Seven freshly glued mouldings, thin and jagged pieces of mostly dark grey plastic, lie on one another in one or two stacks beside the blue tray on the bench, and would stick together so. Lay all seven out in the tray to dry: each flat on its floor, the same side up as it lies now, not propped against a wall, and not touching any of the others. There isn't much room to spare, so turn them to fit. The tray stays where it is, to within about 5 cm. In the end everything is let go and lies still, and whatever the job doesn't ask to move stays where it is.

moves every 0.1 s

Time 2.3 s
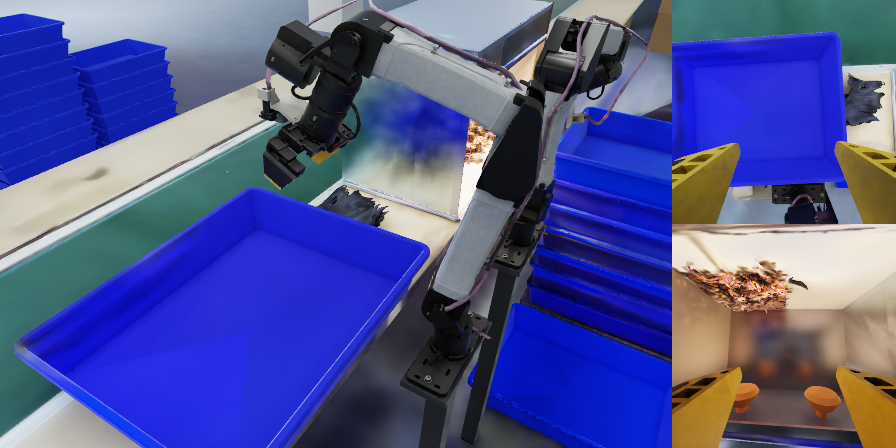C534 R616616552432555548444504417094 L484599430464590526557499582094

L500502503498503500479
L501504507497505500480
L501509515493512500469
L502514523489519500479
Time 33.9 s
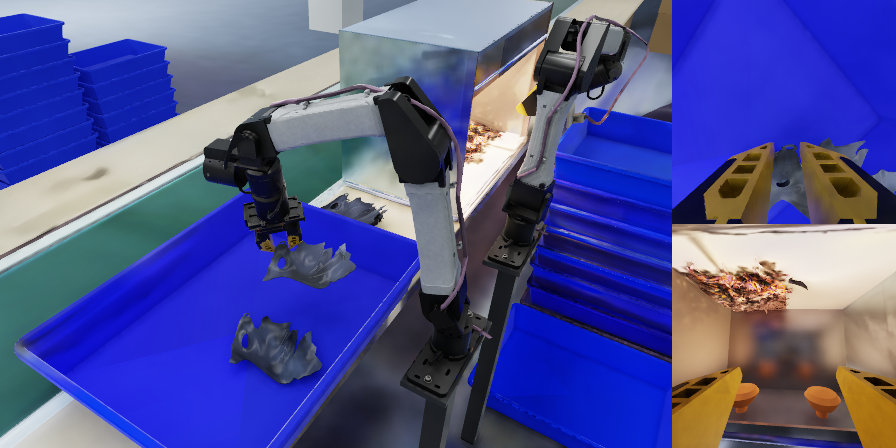C534 R616616552432555548444504417094 L472642434506598519598490518025

L462512428499506509490
L463516428499506508490
L462521428498507506490
L459520429498507507490
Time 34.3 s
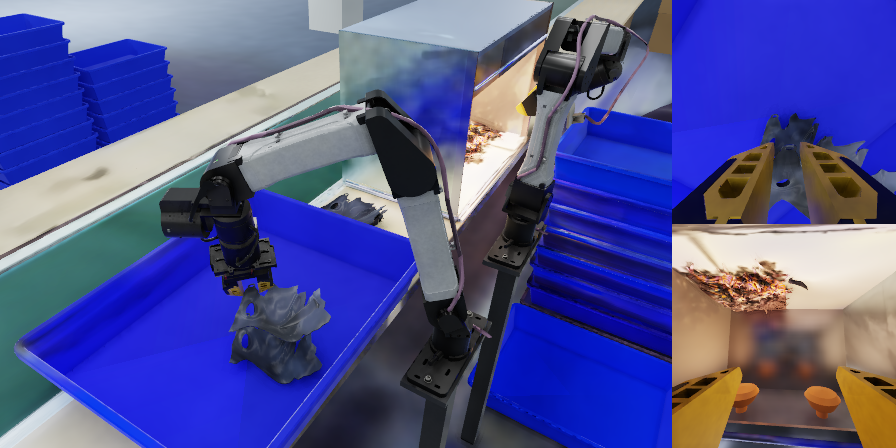C534 R616616552432555548444504417094 L461648410502598520598494520025

L457518429499507509490
L458518430499507509490
L463521437499507508490
L466524445499507507490
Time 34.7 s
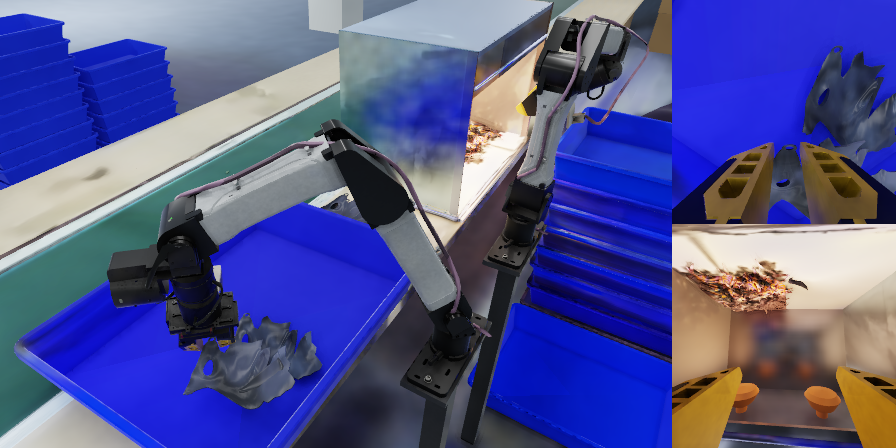C534 R616616552432555548444504417094 L448655386496598520598500520025

L478527465499507505490
L485528480499506504490
L492522494500505504490
L495517499500504503490
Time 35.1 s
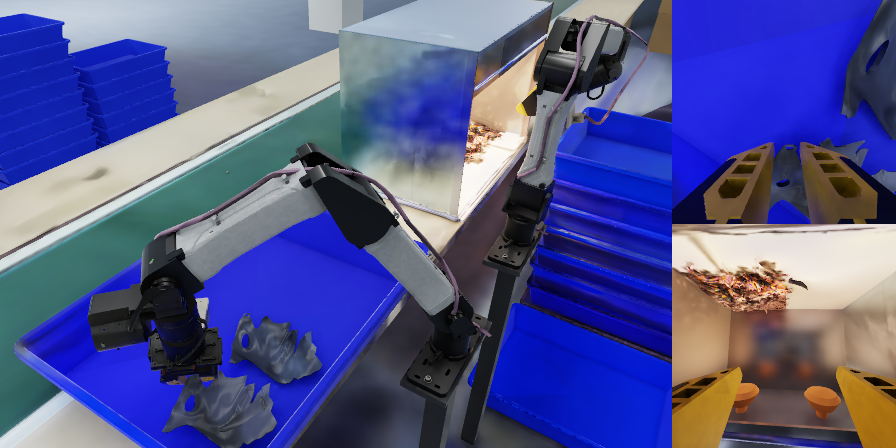C534 R616616552432555548444504417094 L443663379493598519598503517025

L499513501500503502490
L501510502
L502508502
L503506502
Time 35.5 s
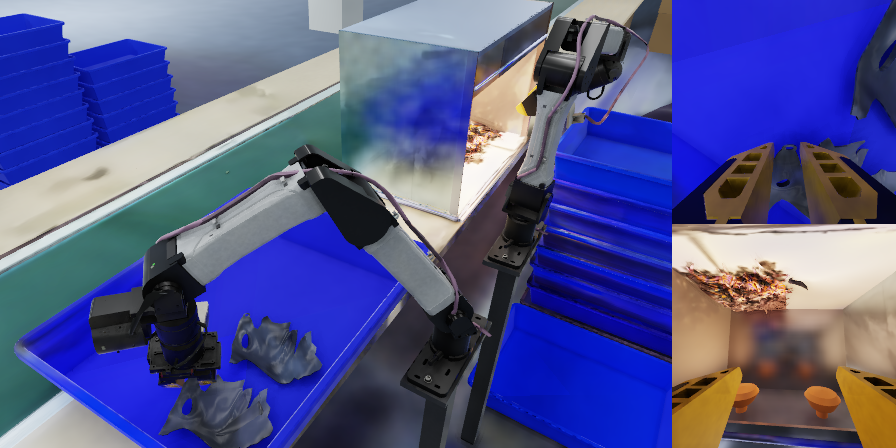C534 R616616552432555548444504417094 L442664378492598519599505516025

L504506502501501499514
L504505502501501499508
L502503501501501500505
L500502501
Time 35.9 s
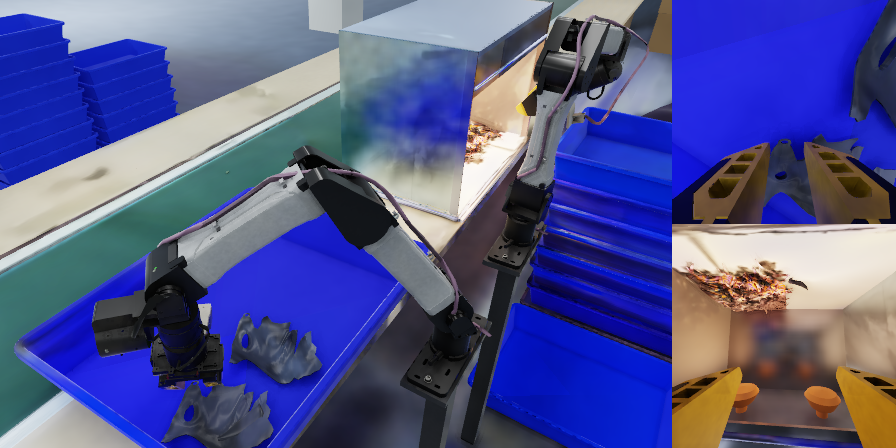C534 R616616552432555548444504417094 L443665379493598519599505515033

L500501501
hold
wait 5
L501493500
L501487501
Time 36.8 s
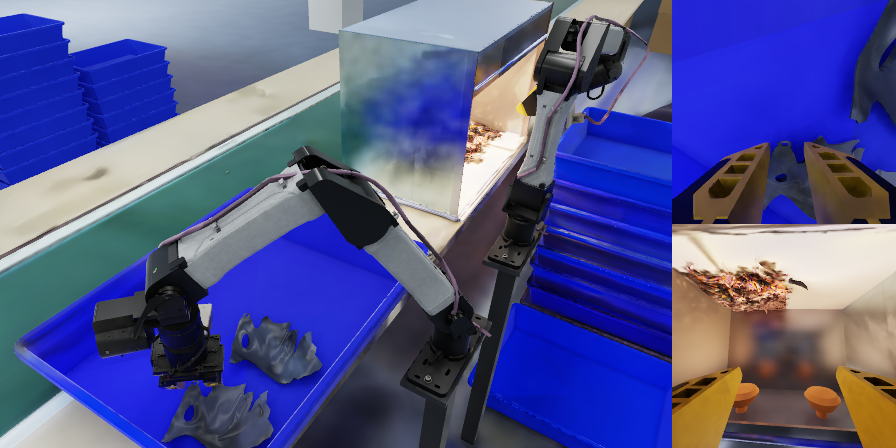C534 R616616552432555548444504417094 L443666379493598520599505514033

L506475506499498499519
L509464512499496499519
L519456527497492500532
L528450542496488501521
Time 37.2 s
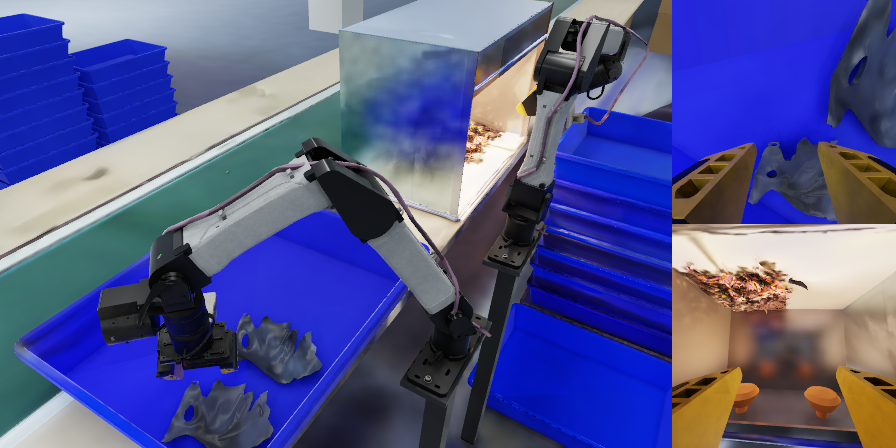C534 R616616552432555548444504417094 L447660384495598520599502517066

L541454556494483500529
L545462559493479499519
L546471558493476498511
L544475555492474499500
